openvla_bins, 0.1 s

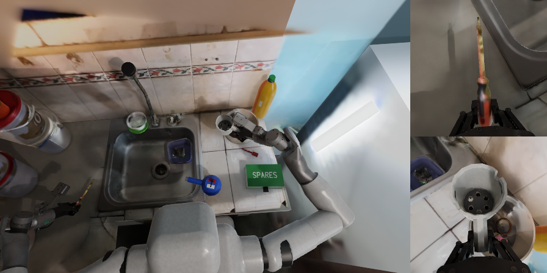R 153 -28 991, -44 -17 88, 52 -85 10, 20. L -607 326 992, 17 5 98, 93 32 -18, 21. Camera 1238, -2 -45 -89

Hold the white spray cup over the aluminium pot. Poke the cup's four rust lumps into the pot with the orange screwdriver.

137 124 130 129 132 127 0 128 128 128 128 128 128 0
